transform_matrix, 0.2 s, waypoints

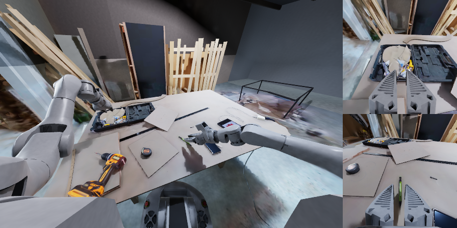R 395 -93 61, 54 53 -65, 70 -72 -1, 40. L 568 547 205, 62 25 -75, 39 -92 0, 33. Base. Camera -114 28 612, 84 0 -55, 0 -100 -1
right matrix: 0.472 0.696 0.541 0.395 0.446 -0.718 0.535 -0.093 0.760 -0.012 -0.649 0.061; gripper: 0.040
left matrix: 0.687 0.386 0.616 0.568 0.290 -0.923 0.255 0.547 0.667 0.004 -0.745 0.205; gripper: 0.033
base: 0.000 0.000 0.000

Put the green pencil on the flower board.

right matrix: 0.465 0.694 0.549 0.402 0.444 -0.720 0.534 -0.089 0.766 -0.004 -0.643 0.046; gripper: 0.039
left matrix: 0.686 0.386 0.616 0.568 0.290 -0.922 0.256 0.548 0.667 0.003 -0.745 0.205; gripper: 0.034
